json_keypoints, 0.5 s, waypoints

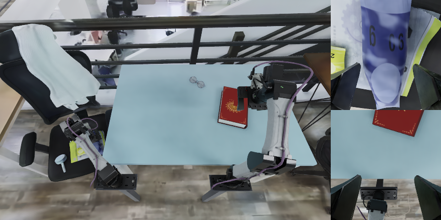R 271 -343 306, 48 0 -88, 1 -100 1, 87. L 333 593 -247, 41 24 -88, 52 -86 1, 87. Camera -181 30 974, 55 1 -84, 1 -100 -1
{"right": {"points": [213.8, -342.0, 411.7, 270.8, -289.0, 305.8, 271.3, -396.0, 306.7]}, "left": {"points": [283.3, 564.3, -141.9, 360.5, 547.6, -246.9, 305.3, 639.3, -247.6]}}

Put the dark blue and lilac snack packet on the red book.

{"right": {"points": [213.8, -342.0, 411.7, 270.7, -289.0, 305.8, 271.3, -396.0, 306.7]}, "left": {"points": [283.4, 564.9, -176.4, 360.9, 548.7, -281.3, 305.5, 640.3, -281.8]}}
